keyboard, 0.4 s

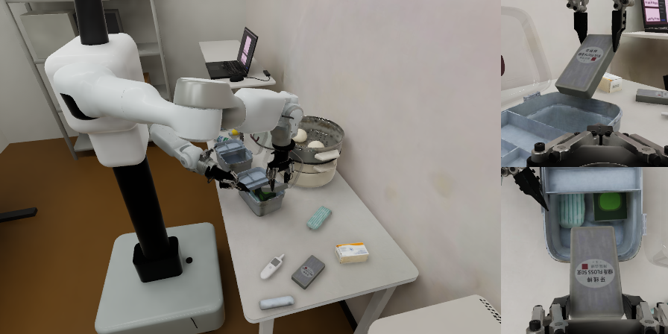R 103 648 757, -1 100 0, 87 1 49, 57. L -9 725 820, 86 20 -47, -48 0 -87, 0. Camera 822, 0 59 80, 100 0 0

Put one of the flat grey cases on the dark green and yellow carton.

R> a11 f25 w19 k1 e1 l1 x13
